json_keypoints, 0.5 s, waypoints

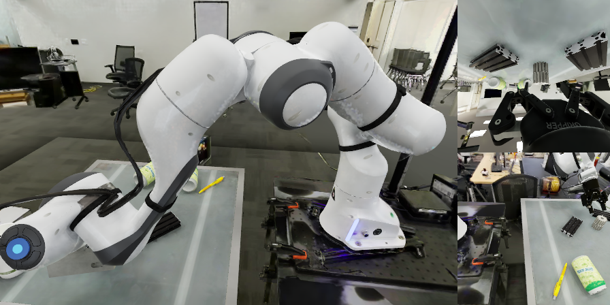R 691 93 75, 22 -79 -58, 97 26 1, 83. Camera 287 593 573, 9 -88 -47, -99 -11 1
{"arm": {"points": [665.2, 186.8, 144.3, 641.7, 79.3, 74.2, 740.9, 105.9, 75.3]}}

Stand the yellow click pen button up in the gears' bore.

{"arm": {"points": [581.8, 52.1, 241.5, 560.1, 2.8, 129.9, 621.2, -3.2, 137.8]}}
